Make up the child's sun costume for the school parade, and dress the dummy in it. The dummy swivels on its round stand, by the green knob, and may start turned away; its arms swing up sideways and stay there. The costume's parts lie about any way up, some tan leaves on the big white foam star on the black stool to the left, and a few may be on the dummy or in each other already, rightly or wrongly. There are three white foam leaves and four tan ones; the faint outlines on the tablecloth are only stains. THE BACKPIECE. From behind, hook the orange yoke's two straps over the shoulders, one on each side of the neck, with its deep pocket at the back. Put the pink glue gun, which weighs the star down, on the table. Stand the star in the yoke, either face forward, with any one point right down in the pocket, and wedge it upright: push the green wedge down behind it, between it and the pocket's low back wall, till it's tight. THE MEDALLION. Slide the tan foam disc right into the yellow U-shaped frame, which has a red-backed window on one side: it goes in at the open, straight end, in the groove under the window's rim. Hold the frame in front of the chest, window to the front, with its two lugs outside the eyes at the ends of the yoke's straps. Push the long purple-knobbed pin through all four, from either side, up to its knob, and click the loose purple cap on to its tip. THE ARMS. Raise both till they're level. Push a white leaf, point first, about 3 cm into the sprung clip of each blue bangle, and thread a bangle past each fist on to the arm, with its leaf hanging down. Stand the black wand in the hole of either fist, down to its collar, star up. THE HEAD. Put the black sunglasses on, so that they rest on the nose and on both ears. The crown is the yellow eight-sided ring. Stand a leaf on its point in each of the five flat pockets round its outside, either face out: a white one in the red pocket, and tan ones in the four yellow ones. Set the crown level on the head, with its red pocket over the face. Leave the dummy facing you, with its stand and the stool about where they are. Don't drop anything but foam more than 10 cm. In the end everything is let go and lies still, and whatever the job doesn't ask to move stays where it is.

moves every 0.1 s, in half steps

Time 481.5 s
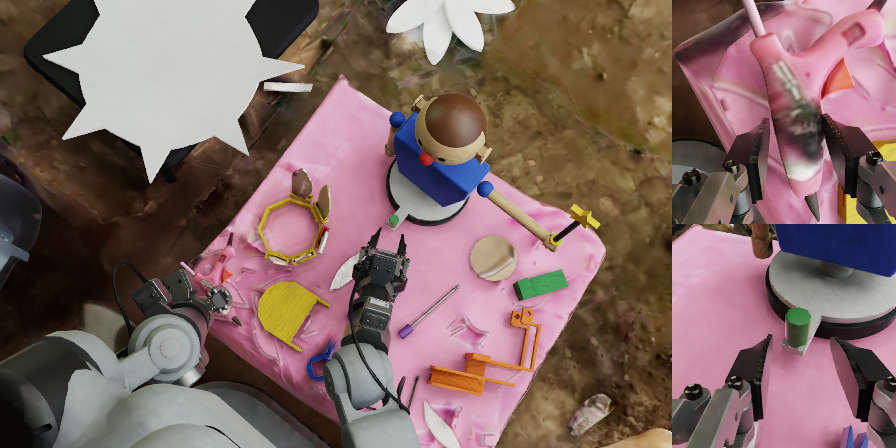C575 R532805328523551583597499474040e545749179 L455812299508593536582474550033e381715218

L508502480499504498490e489490508
L509502482e486490512
L506500486
L508502485500504500490
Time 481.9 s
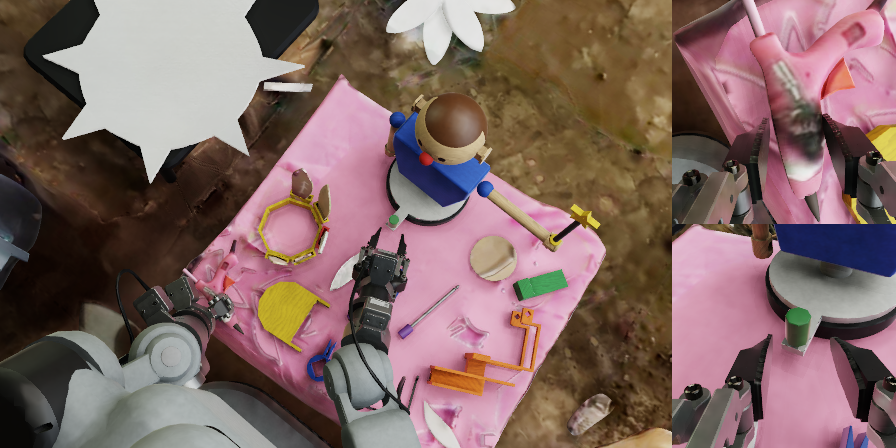C575 R532805328523551583597499474040e545749179 L457812296509593535583474549033e380714218

L506502486
L505500488
L503500492
L504500495
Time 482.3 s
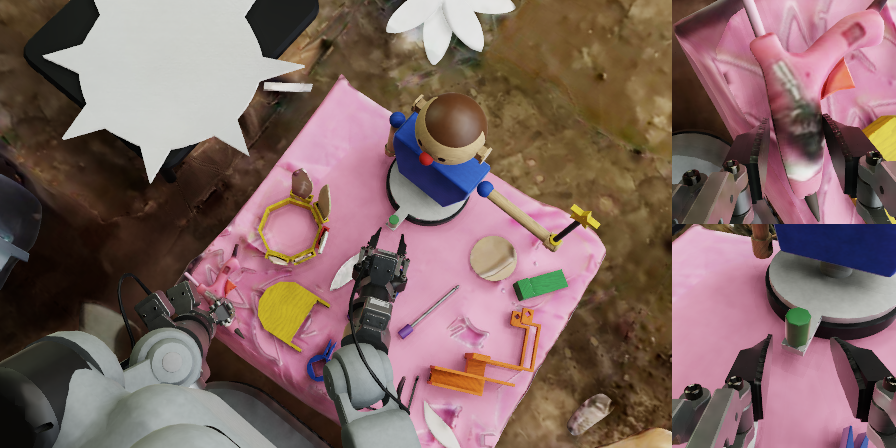C575 R532805328523551583597499474040e545749179 L457813294509593535584474548033e379713218

L504500498
Le495498507
hold
hold
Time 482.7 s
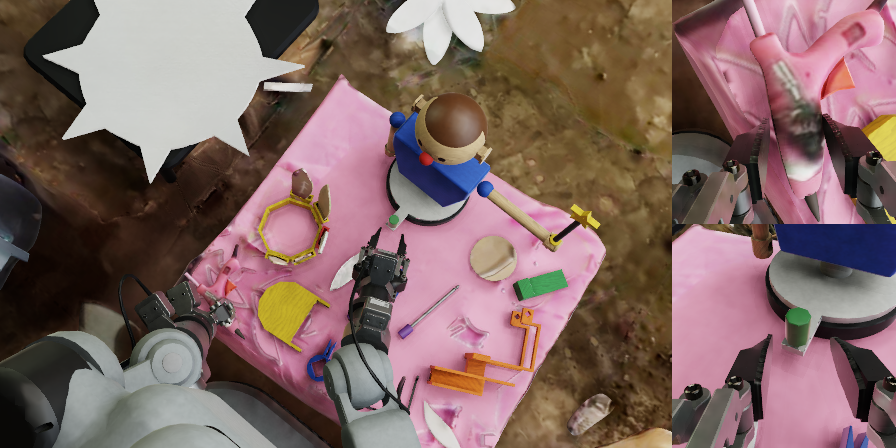C575 R532805328523551583597499474040e545749179 L457813294509593535583474548033e379713219

L502504499
L502510499
L502512499
L502512499
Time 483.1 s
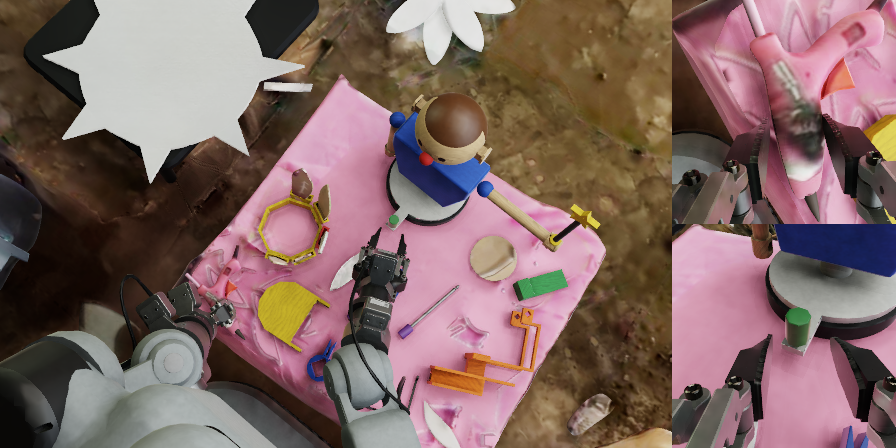C575 R532805328523551583597499474040e545749179 L457814294509593535584474548033e379714219

L502512499
L502508499
L502508499
L504510498
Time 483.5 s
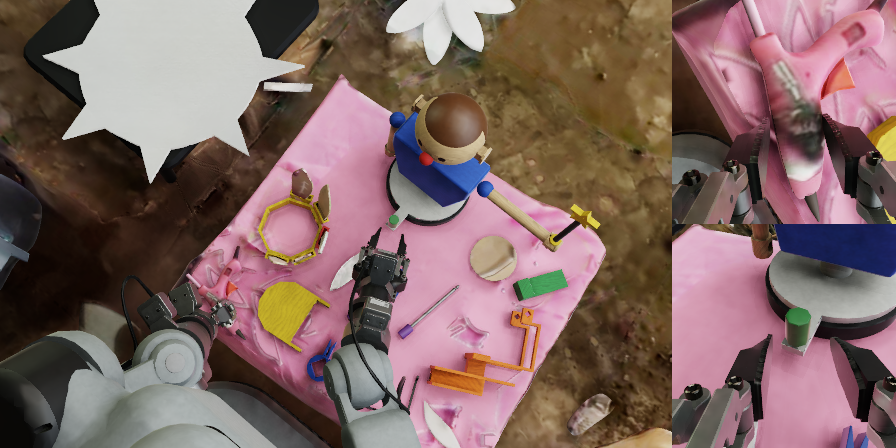C575 R532805328523551583597499474040e545749179 L457816294509593535584474548033e380714220

L504512498
L502510499e497502508
L502512499e497502511
L500500500
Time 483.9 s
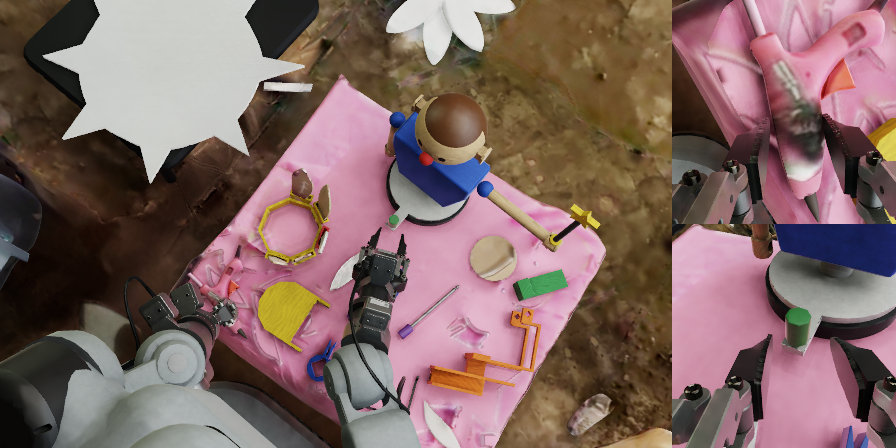C575 R532805328523551583597499474040e545749179 L458817295509593536583473548033e380715220

L500500500
hold
hold
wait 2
R506510515502500499500 L498502501502500499514
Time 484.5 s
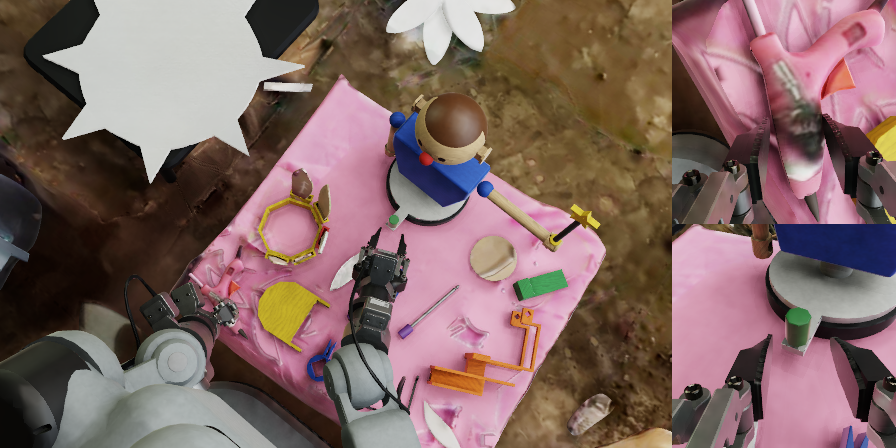C575 R532805328523551583597499474040e545749179 L458817295509593535584473548033e380715221

R510518533 L497502499502500499514
R516528539 L496486493500500500512
R518528538 L495468487500498500505
R513520520500502500482 L494444480
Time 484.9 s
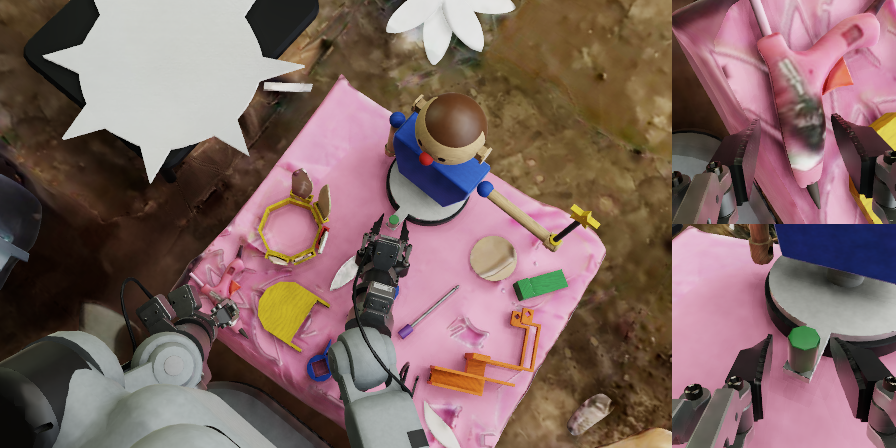C575 R533808336522549584597500475040e544750186 L457815294509593536583473548045e379713220

R507510505500502500482e519496515 L493432474
R504508498497500499487e525494509 L497448481
R521504489496488497500 L501476493
R538504478494478501500 L500494500
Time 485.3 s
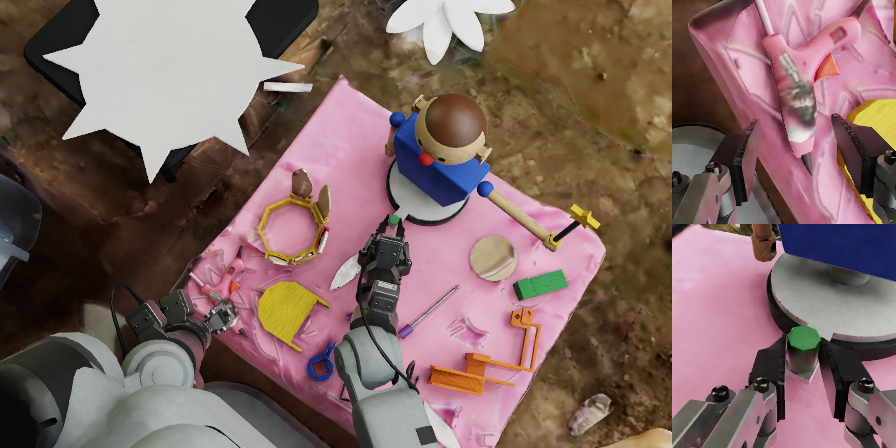C575 R534809336519550584597500477023e548749188 L457806290510593536583473549046e376707217

R554502474493474499500
R561500479492474497500
R566500484491472496500
R570498486491472496500
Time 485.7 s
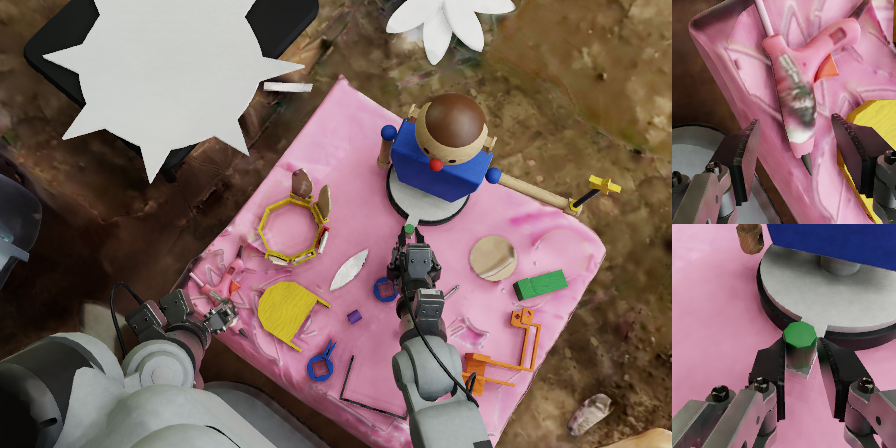C575 R541810331498556583600501502023e566741184 L457806290510593536583473549046e376707217

R571498493493472495500
R572500499493472495500
R574502504493474495500
R578502507492474493500
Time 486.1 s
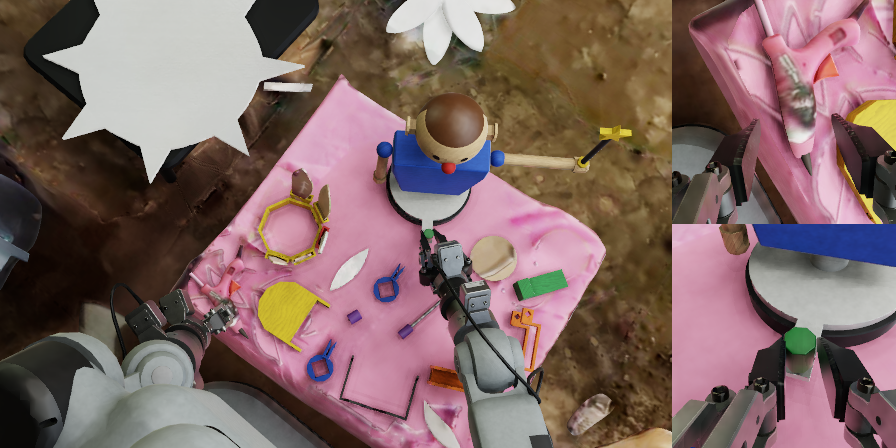C575 R550810330479560577597501525023e578733187 L457805290510593536583473549046e376707217

R580502515492474493500
R577500518492474493500
R576500524492474493500
R568500527494474492500e517470572
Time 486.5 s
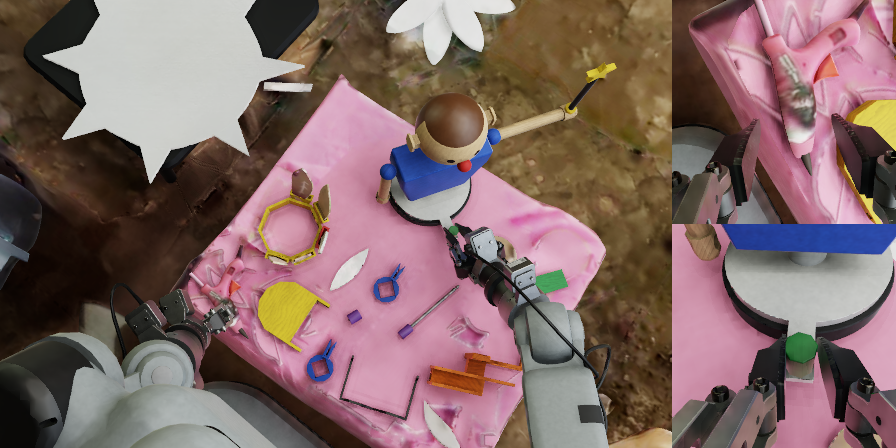C575 R560810333465565568589501546023e586726198 L457805290510593536583473549046e376707217

R563500530494476492500e508474575
R555500528495482494500
R550500526495486496500
R535502516498494496500
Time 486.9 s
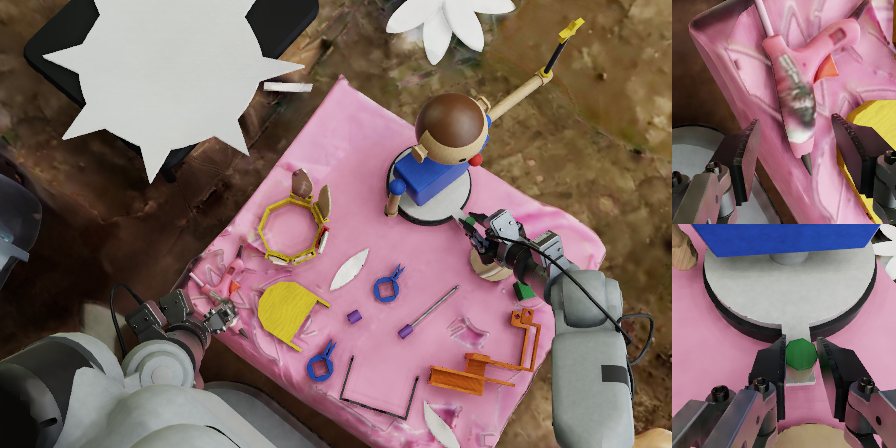C575 R565810337457568560582500558023e586722210 L457805290510593536583473549046e376707217

R530502514498496496500
R523502510498494496500
R527502513497494495500
R524502512498494496500
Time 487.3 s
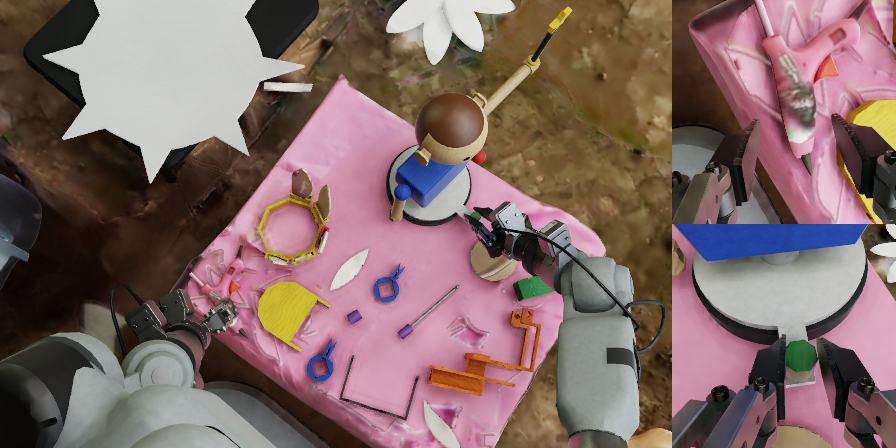C575 R568810339455569556578500563023e585720217 L457805290510593536583473549046e376707217

R523500510498496496500
R525502509498496496500
R523500510498494496500
R523500509
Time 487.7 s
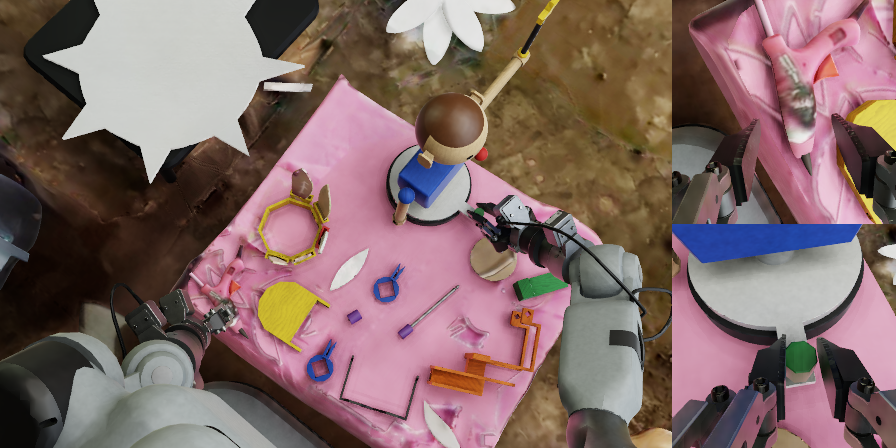C575 R569810341453570553574499567023e584718223 L457805290510593536583473549046e376707217

R520500503
R516500501
R516500501
R514500502
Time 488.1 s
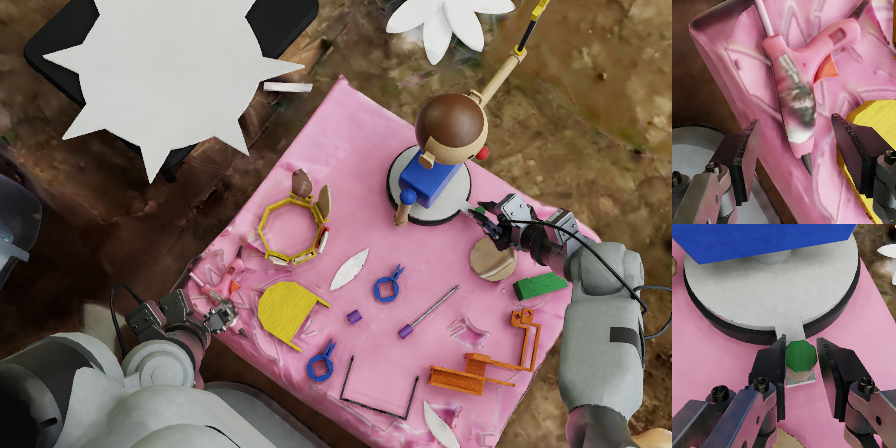C575 R570810342453570553574499567023e583717224 L457805290510593536583473549046e376707217

R513500500
R513500500
R513500500
R513500500
R513500500
R513500500
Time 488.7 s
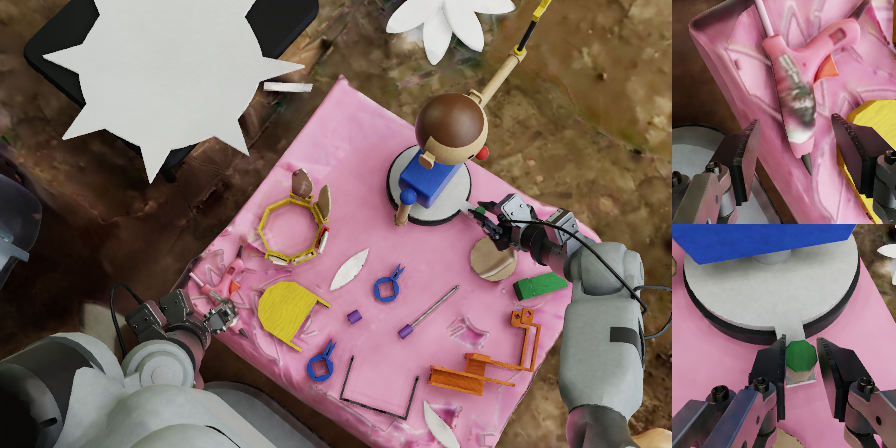C575 R570810342453570553574499567023e583717224 L457805290510593536583473549046e376707217

R513500500
R511500499
R509500500
R506502499
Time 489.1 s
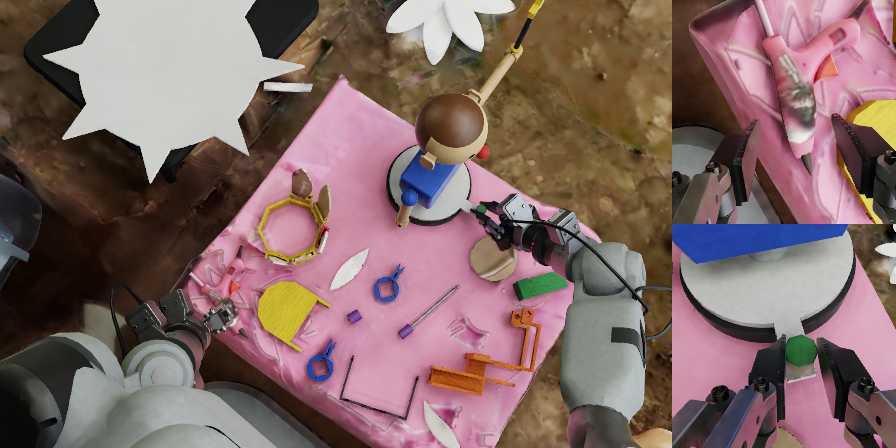C575 R571810342453571553575499566023e584717224 L457805290510593536583473549046e376707217

R504500500
hold
hold
hold
hold
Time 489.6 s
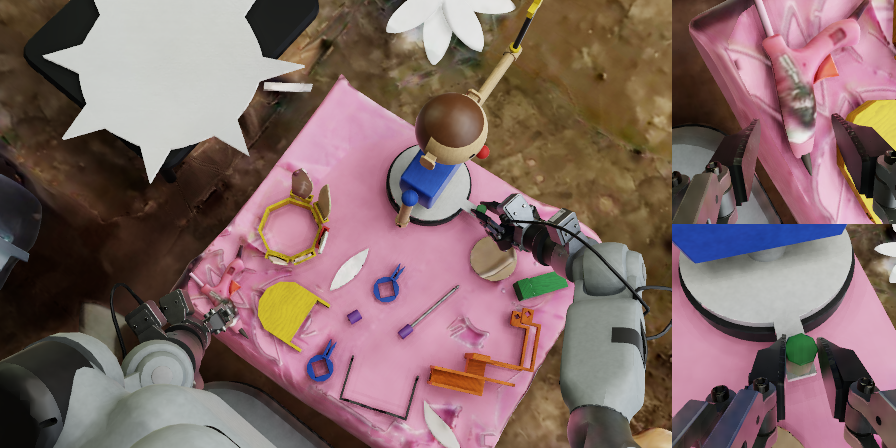C575 R571810342454571554575499566023e584717224 L457805290510593536583473549046e376707217

R503500501500500500512
R502500499500500500512
R500500500500500500508
R493502499
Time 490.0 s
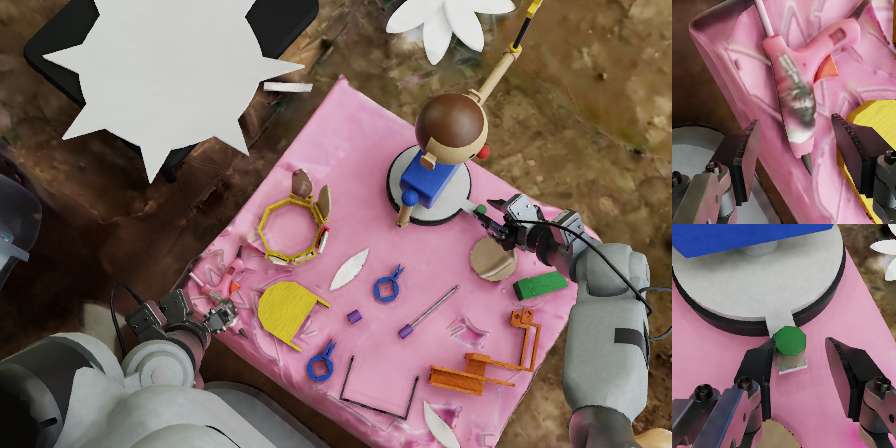C575 R573810342455571554576498565034e584717224 L457805290510593536583473549046e376707217

R488502499
R488502499
R488500499
R498486488
R509472477
R513454455
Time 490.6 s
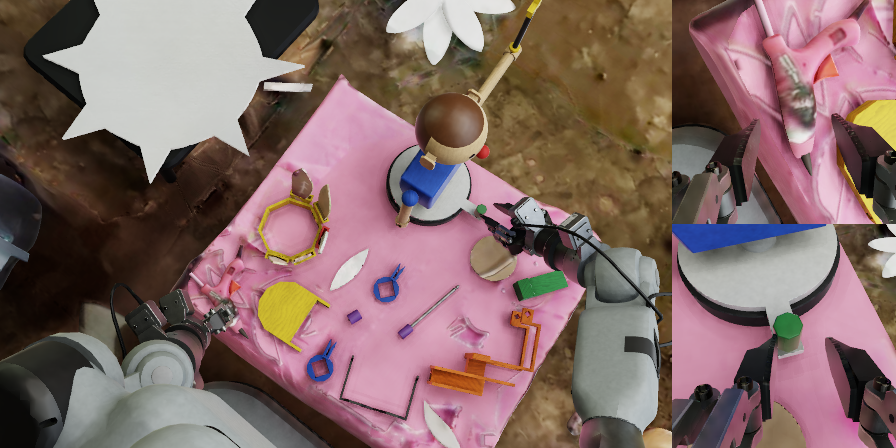C575 R576806338455571554576498565034e588716219 L457805290510593536583473549046e376707217

R507442440501494502500
R481456433500488500517
R457474435499486498517
R443482433499484498512
